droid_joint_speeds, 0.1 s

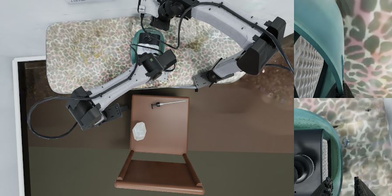R joints 30 88 76 -53 -13 -29, 299 -95 186, 25 40 -88, 87 -49 3, 20. L joints -74 106 82 -69 -14 42, 131 10 100, 21 13 -97, -88 46 -13, 3. Camera -6 0 849, 2 6 -100, -34 -94 -6

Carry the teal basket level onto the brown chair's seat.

[0.01, 0.42, 0.15, -0.14, -0.02, -0.07, 0.79, 0.00, 0.01, 0.01, 0.00, 0.00, 0.00, 1.00]
